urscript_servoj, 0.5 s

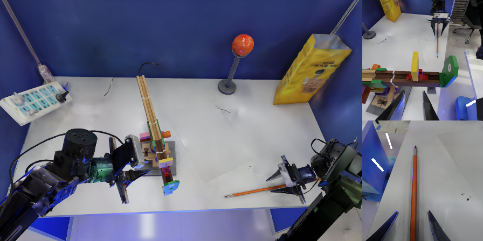R joints -39 127 83 -90 -33 -154, 248 -395 37, -12 78 -61, 99 15 -1, 35. L joints -33 66 59 -28 34 26, 241 37 258, 25 -83 -49, -96 -27 -3, 19. Camera -2 9 853, 54 -10 -84, -6 -99 8
servoj([-0.6880, 2.2133, 1.4517, -1.5736, -0.5674, -2.6845]) # right
rq_move(153) # right
servoj([-0.5824, 1.1471, 1.0290, -0.4878, 0.5914, 0.4573]) # left
rq_move(200) # left

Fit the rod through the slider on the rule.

servoj([-0.6615, 2.2052, 1.3755, -1.4977, -0.5891, -2.6592]) # right
rq_move(176) # right
rq_move(197) # left
